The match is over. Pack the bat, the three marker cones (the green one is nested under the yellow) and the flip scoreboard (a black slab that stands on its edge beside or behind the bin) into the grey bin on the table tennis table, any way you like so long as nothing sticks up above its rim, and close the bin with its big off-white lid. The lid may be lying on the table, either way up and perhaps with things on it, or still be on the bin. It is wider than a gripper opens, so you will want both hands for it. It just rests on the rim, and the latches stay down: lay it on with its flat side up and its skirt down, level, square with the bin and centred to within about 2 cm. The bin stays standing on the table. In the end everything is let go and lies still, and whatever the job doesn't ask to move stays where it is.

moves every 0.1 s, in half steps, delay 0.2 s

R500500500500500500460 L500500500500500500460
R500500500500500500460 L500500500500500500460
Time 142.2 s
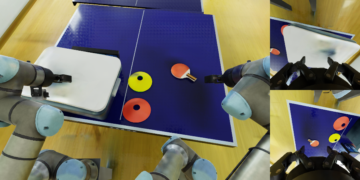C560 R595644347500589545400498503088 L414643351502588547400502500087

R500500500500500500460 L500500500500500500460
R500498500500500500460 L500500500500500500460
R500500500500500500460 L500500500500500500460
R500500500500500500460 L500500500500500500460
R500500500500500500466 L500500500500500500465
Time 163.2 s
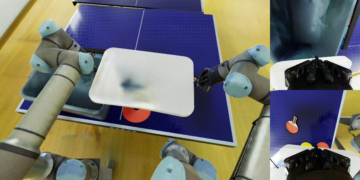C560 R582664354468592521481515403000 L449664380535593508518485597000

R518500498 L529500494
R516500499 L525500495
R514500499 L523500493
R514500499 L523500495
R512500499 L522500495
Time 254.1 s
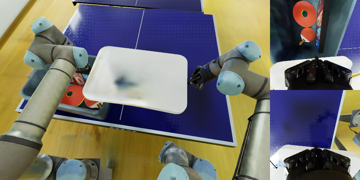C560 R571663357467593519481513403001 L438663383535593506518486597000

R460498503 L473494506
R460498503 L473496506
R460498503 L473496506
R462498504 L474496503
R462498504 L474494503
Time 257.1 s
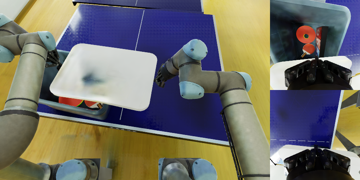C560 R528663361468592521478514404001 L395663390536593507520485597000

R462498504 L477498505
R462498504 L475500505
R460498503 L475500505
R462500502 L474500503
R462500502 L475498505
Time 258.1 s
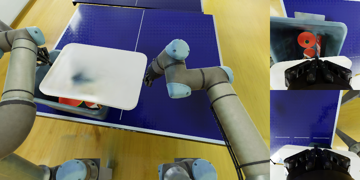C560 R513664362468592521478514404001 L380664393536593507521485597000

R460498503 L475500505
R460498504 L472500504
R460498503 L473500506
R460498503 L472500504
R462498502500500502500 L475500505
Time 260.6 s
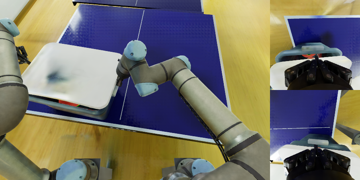C560 R478667365469593522477515404001 L346667398536593506523485596000

R488514501 L498516500
R487514499 L500516500
R489514498 L502514500
R489514498 L502514500
R490510500 L502514500
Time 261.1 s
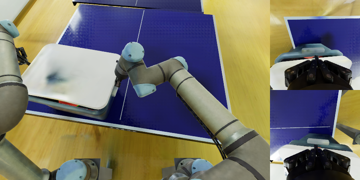C560 R476669365469593522477515404001 L344670398536593506523485596000

R490508500 L502512502
R492508500 L502510502
R491508498 L502508502
R491508498 L502508500
R491506498 L502508500
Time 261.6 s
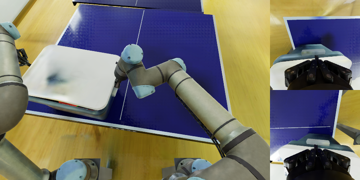C560 R476672365469592522477515404001 L344672398536593506523485596000

R492506500 L504506499
R492504500 L504506499
R494504499 L504506499
R493504497 L504506499
R492504500 L504504501
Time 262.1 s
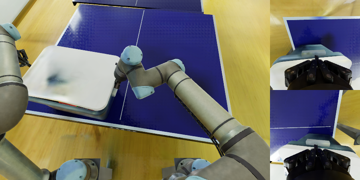C560 R475673365469593522477515404001 L343674398536593506523485596000

R492504500 L502506502
R492504500 L502506502
R492504500 L504506499
R493506497 L504506499
R493504497 L504506499
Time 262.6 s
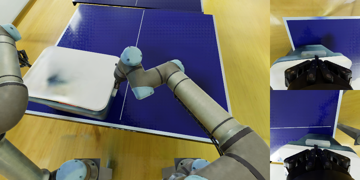C560 R475674366469592522477515404001 L343675398536593506523485596000

R493502497 L504502499
R494500499 L504502499
R494500499 L504502499
R494500499 L504500501
R494500499 L504500501
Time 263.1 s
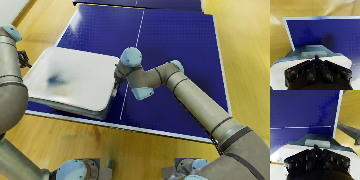C560 R475675365469593522477515404001 L342676398536593506523485596000

R494500499 L504500501
R494498499 L504498501
R494498499 L504498501
R494498499 L506498499
R496498499 L506500499
R496498499 L506500499
R494498499 L504498499
R494498499 L504496499
R494498499 L504496501
R505494497 L495494503
R515492495 L483490506
R517492494 L482492504
R514488497500502500514 L484484501500502500514
R509478496500502500512 L490478500500502500512
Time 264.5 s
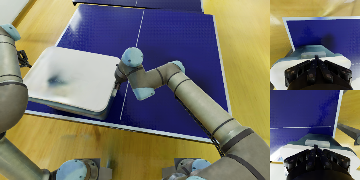C560 R476674365468592522477515404001 L340675399537593506523485596000

R514470497500502500511 L486468503500502500511
R514466497 L486470503
R514468497 L486470503
R510470498 L488474503
R508470498500500500540 L492472502500500500540
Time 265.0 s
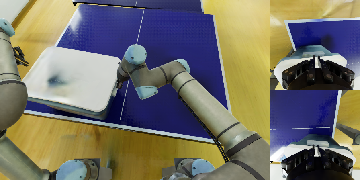C560 R479669364469592522476515404013 L338669399537593506524485596012

R504468499500500500540 L494470501500500500540
R504464499500500500540 L496466501500500500540
R502466500500500500540 L496466501500500500540
R504464499500500500540 L496466499500500500540
R502468500500500500535 L496470499500500500537
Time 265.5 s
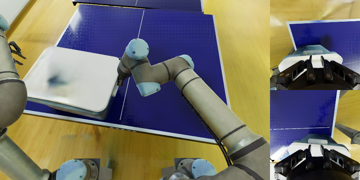C560 R480662364469592522476515404053 L337662400537593506524485596050

R502480500500500500522 L496482499500500500524
R500492500500500502509 L498492500500500500512
hold
hold
hold
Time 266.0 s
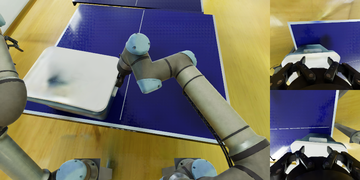C560 R481658364468592522476515404088 L336658400537593506524485596087

hold
hold
hold
hold
hold
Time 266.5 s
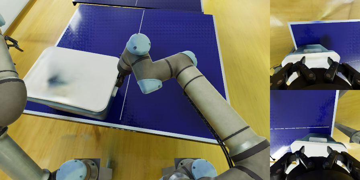C560 R481658364468592522476515404088 L336658400537593506524485596087

hold
hold
hold
hold
hold
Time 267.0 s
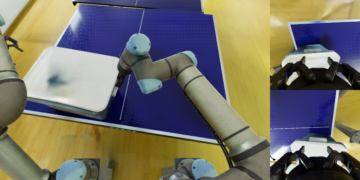C560 R481658364468592522476515404088 L336658400537593506524485596087

hold
hold
hold
hold
hold
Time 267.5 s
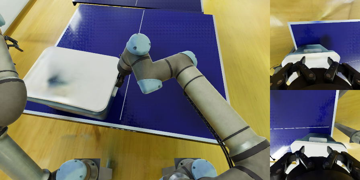C560 R481658364468592522476515404088 L336658400537593506524485596087

done
